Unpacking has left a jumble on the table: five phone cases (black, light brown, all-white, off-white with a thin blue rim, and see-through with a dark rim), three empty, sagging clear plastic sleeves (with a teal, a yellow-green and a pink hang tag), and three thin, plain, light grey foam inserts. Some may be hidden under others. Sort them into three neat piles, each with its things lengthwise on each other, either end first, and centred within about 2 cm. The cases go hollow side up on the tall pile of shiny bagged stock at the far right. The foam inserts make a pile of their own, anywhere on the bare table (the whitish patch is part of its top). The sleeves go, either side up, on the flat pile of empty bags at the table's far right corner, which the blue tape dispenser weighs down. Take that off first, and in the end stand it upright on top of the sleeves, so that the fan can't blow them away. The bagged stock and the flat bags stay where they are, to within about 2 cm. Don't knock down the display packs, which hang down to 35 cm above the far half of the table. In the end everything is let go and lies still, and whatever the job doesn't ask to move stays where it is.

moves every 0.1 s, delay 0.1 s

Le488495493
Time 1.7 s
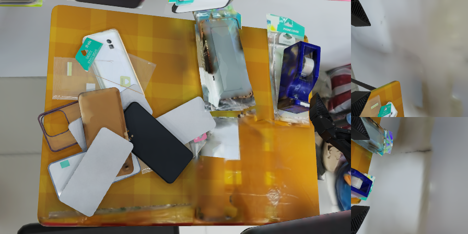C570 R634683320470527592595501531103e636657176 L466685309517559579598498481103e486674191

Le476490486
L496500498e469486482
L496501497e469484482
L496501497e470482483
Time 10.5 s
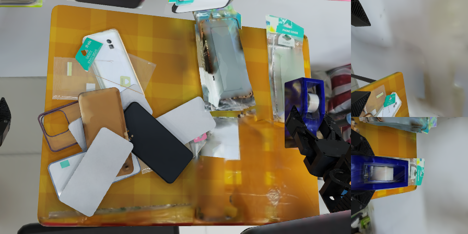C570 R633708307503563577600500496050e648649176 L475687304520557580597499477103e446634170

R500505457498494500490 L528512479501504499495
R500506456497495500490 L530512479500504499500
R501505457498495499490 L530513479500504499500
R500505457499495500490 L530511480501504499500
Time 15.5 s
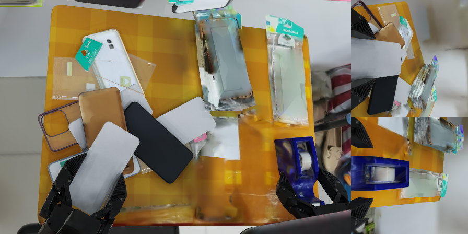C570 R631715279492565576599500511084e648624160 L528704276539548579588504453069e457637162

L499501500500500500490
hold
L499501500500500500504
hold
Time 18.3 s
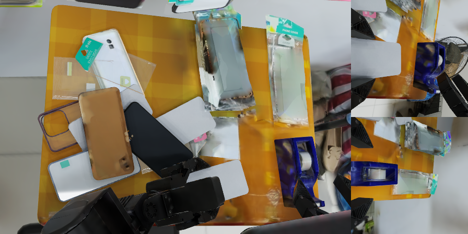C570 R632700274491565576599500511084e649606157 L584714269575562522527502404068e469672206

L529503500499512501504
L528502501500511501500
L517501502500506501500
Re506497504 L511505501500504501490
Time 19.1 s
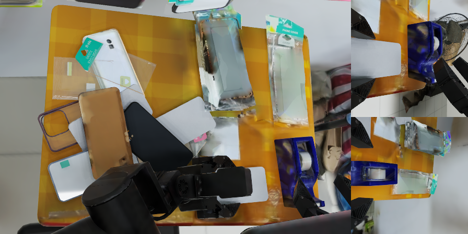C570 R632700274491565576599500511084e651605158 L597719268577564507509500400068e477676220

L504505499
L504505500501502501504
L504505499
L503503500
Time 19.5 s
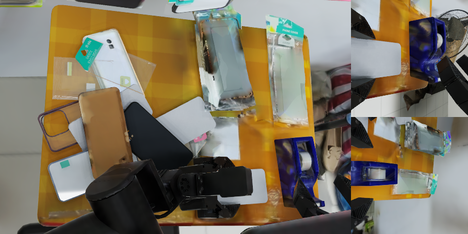C570 R632700274491565576599500511084e651605158 L598721268576564505507500400068e478676221

Re506497504 L502502499500500500490
Re506497504 L501503499
L501501499500500500523
L501501499500500500523
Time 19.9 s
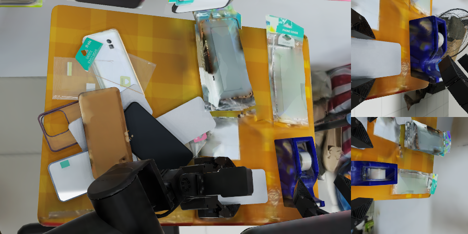C570 R632700274491565576599500511084e652604159 L599722268576564505507500400070e478676222

L501500500500500500518
L501500500500500500507
hold
hold
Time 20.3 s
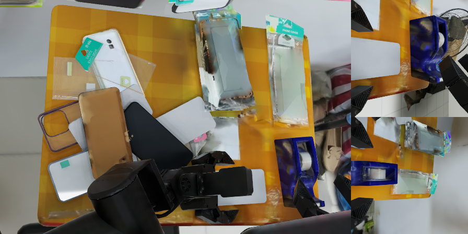C570 R632700274491565576599500511084e652604159 L599723268576564505507500400090e478676222

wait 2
L499490499
L498480499
L488468500502505500500
L477465502503508501500
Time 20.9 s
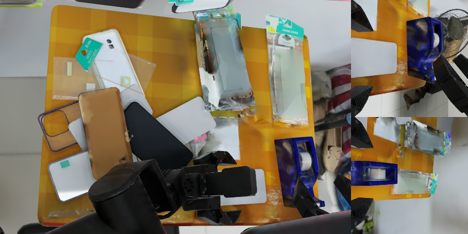C570 R632700274491565576599500511084e653604159 L598717267576565504506500400090e477675223

L470478507505512503500
L469491508506516505500
L467499510506517506500
L468499509506517506500
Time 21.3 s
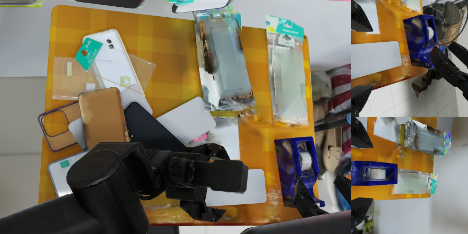C570 R632700274491565576599500511084e653604159 L588710268573568493486505401090e468670232

L467500510507517506500
L468500509507518505500
L467501510506518506500
L467501509506517506500
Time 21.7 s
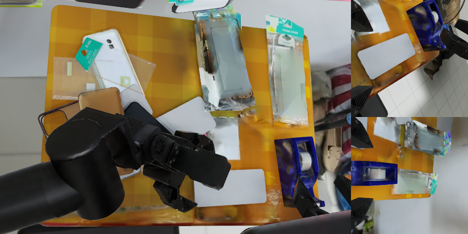C570 R632700274491565576599500511084e653604159 L576709270565573481461511409090e459662242

L468499509506517506505
L468500509506517506505
L468500510506517505505
L468500510506517505500
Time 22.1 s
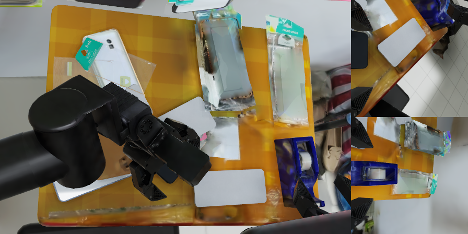C570 R632700274491565576599500511084e653604159 L564709272554579471438514423094e454655248

L468500509506517506500
L469499509506517506500
L469499509506517505500
L469499509506517505500
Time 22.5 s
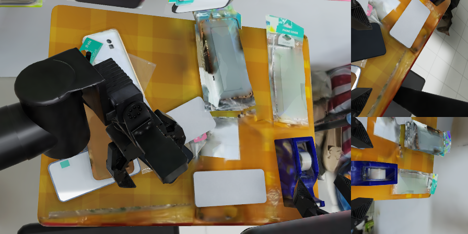C570 R632700274491565576599500511084e653604159 L552709275541585466420515442095e452649253

L471499508505516505500
L475499507505513505500
L480499507504510504500
L488500504502506502500
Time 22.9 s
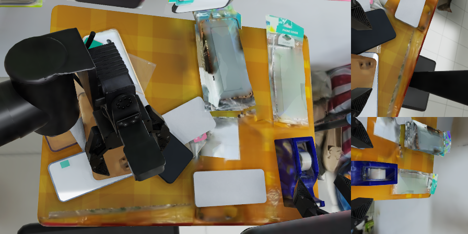C570 R632700274491565576599500511084e653604159 L541709277528589465409513462095e451645256

L491500503501505502500
L490500501501506502500
L491499502502506501500e497489507
L492499502502504501500e496488507
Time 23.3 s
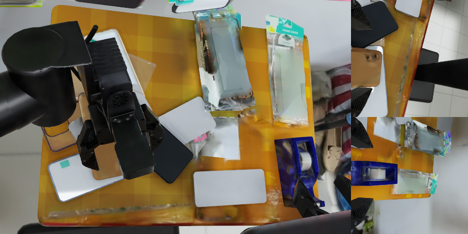C570 R632700274491565576599500511084e653604159 L538709278523591464405512470095e451644258

L491499503502504502500
L493499502501504502500
L493500501501504501500
L494499501501504501500
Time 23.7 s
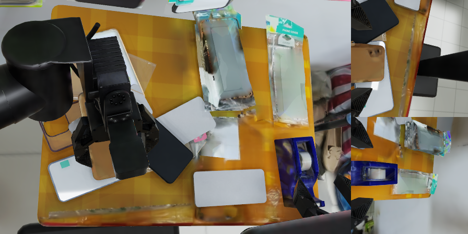C570 R632700274491565576599500511084e653604159 L535708279519592465404511475095e450641260

L495500501e498493504
L498500501e498493503
L498499501
hold
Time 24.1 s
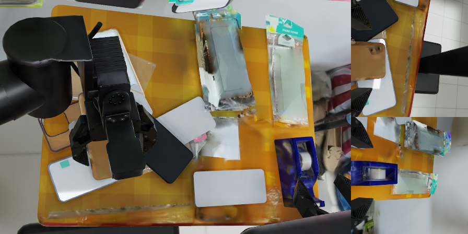C570 R632700274491565576599500511084e653604159 L534709279517592465403510478095e450639261

hold
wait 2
L501509496
L502519492
L502527492500499500500
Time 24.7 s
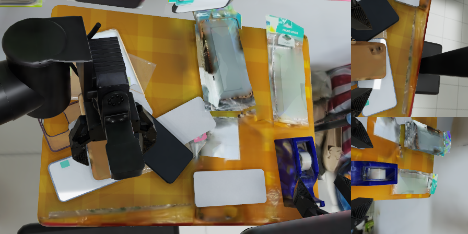C570 R632700274491565576599500511084e653604159 L534710279518592466403510478095e450640260

L502529494
L501520496
L501510497
L501503500500501500473
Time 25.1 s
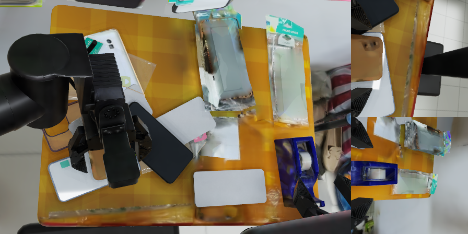C570 R632700274491565576599500511084e653604159 L534719277518592466403510477095e451642259

L500501500500501500473
L500500500500500500477
L500500500500500501490
L500491500500500501492
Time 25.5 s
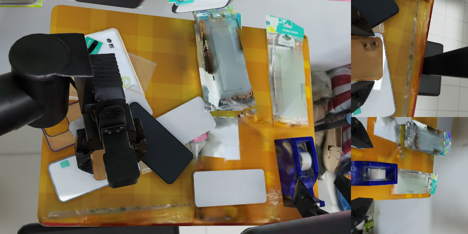C570 R632700274491565576599500511084e653604159 L534719277518592466403511477077e451643259

L500482500500500500492
L500470501501500499492
L499464503
L500476503
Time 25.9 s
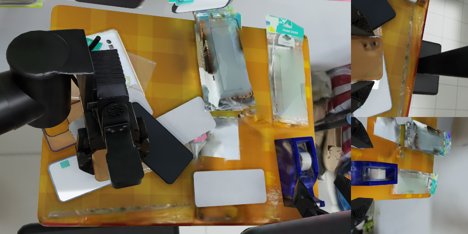C570 R632700274491565576599500511084e653604159 L534712276518592465403510478077e450641259

L500491504
hold
hold
R496499502500500503500 L500498504503503502490
R492498505499500505500 L501496507507506503490
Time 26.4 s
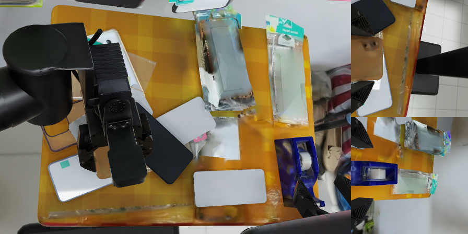C570 R632700274491565576599501511084e653604159 L534708277517593467403510478077e449639260

R488495509498500508500 L505494510511511503490
R484492513498499509500 L505493512513513504490
R483491514498499510500 L506492513514514504490e508487517
R482491514498499510500 L505492513515514504490e507485517
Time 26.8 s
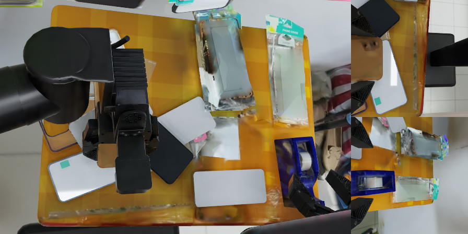C570 R627699277484566573599513510084e655606161 L535706281509597479400508494077e452638264

R483491514498499510500 L504492515515515505490
R483491514498499510500e515508514 L505492514514515505490
R483491514498499510500e516508515 L506492513514514504490
R483492513498499509500 L506492513514514504490e507485514
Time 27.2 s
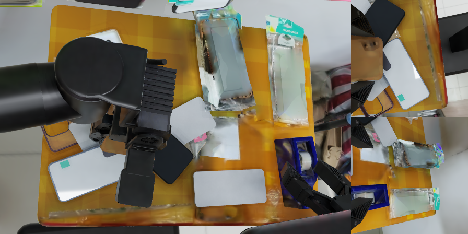C570 R620697281473566570595529509084e660610165 L537703287500600499401500514077e455633269

R484493513498499509505 L505492513514514504490e507483515
R484492513498499510505 L505491515515514505490
R485493513498500510505 L505492514515514505490
R485493513498500510500 L506493512514515504490
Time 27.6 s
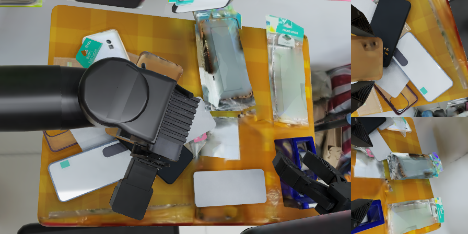C570 R613694285463564567590543508087e665614171 L539701293496598520406490532077e459629274

R484493513497500510500 L505492512514514504490e507485511
R484493513497499509500 L505492513514514505490e507482511
R484493513498499509500 L505491514515514505490
R484493513498500510500 L505492513514514504490
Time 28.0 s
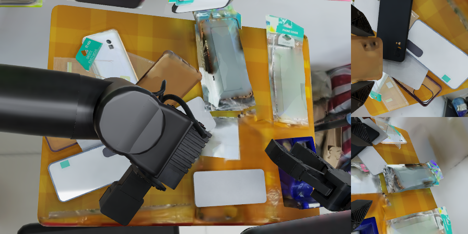C570 R606692290454561564582557506089e669618177 L540698299497591540415476546077e461625278

R484493512497500510500 L505493511514514505490
R484493513498499510500 L505493512514514505490e506488507
R483493512498499510500 L506493511514514505490e506487507
R483494512497500511500 L504492513514514505490
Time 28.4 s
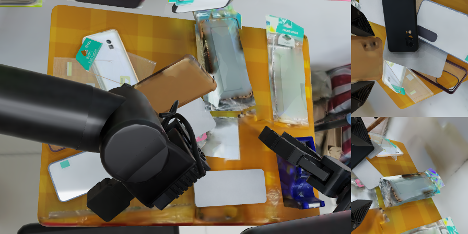C570 R600689294445556562573568503089e673623183 L543695304501581559426461555077e464622280

R483493512497500510500 L505492512514514505490
R483493512498500510500 L505493512514514504490
R483493512498500510505 L505493511513514504490
R483493512497500511505 L504494511513513505490
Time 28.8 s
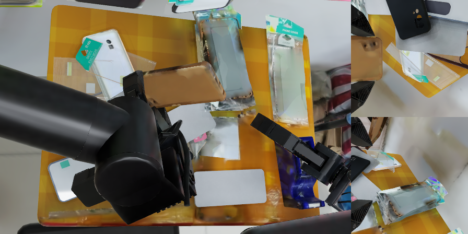C570 R593687299437550560562579499089e675627190 L545692310510567573441445559077e465620281

R483493512497499511505 L504493512514513505490
R483493512498499510500 L505494510513514505490
R483493512498500510500 L504494510513514505490
R482492512497500511500 L503494511514513505490
